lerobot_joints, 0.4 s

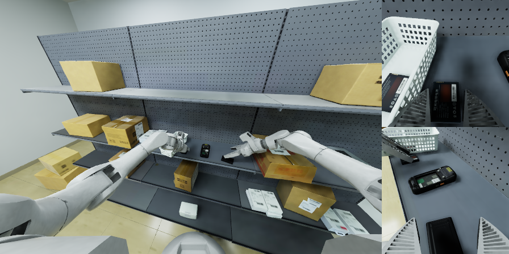R joints -45 -62 -27 -91 36 -34 43, 502 -257 66, 50 54 -68, 74 -67 2, 102. L joints 32 27 42 -87 -66 52 32, 592 73 26, 68 -20 -71, -28 -96 0, 57. Base. Camera -106 26 592, 89 0 -46, 0 -100 0
{"right_j1.pos": -44.9, "right_j2.pos": -62.0, "right_j3.pos": -27.5, "right_j4.pos": -91.1, "right_j5.pos": 36.2, "right_j6.pos": -34.3, "right_j7.pos": 43.3, "right_grip.pos": 85, "left_j1.pos": 31.8, "left_j2.pos": 26.7, "left_j3.pos": 42.0, "left_j4.pos": -87.1, "left_j5.pos": -65.9, "left_j6.pos": 52.1, "left_j7.pos": 32.1, "left_grip.pos": 47, "forward.pos": 0.0, "left.pos": 0.0, "turn_left.pos": 0.0}

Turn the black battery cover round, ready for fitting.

{"right_j1.pos": -56.9, "right_j2.pos": -60.4, "right_j3.pos": -15.4, "right_j4.pos": -106.0, "right_j5.pos": 50.9, "right_j6.pos": -49.3, "right_j7.pos": 15.5, "right_grip.pos": 87, "left_j1.pos": 31.8, "left_j2.pos": 26.7, "left_j3.pos": 42.0, "left_j4.pos": -87.1, "left_j5.pos": -65.9, "left_j6.pos": 52.1, "left_j7.pos": 32.1, "left_grip.pos": 48, "forward.pos": 0.0, "left.pos": 0.0, "turn_left.pos": 0.0}
